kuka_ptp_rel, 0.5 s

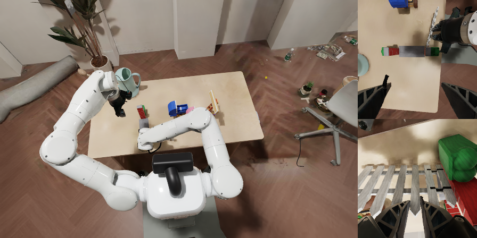R joints 4 -98 -26 -91 -18 26 73, 391 119 127, 49 -10 -87, 18 98 -1, 14. L joints -60 -46 55 -90 -47 29 -79, 428 254 380, 6 -8 -100, -99 -10 -5, 75. Camera -138 -21 1304, 46 -1 -89, -6 -100 -2

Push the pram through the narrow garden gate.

R: GRIP(0.0)
L: PTP_REL {A1 6.47, A2 -8.86, A3 -2.36, A4 4.60, A5 -8.31, A6 1.53, A7 5.12}
L: GRIP(75.6)
